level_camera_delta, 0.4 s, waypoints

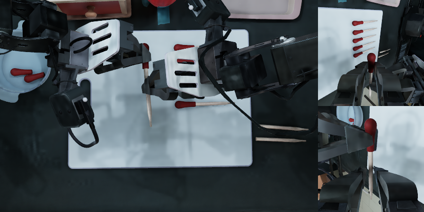R -1 555 65, -70 71 -6, 71 70 6, 5. L -17 555 112, 71 70 -10, 70 -71 8, 8. Camera 714, 2 100 7, 100 -2 0

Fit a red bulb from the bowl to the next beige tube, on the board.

R499502527500507499495 L497502475501507501492
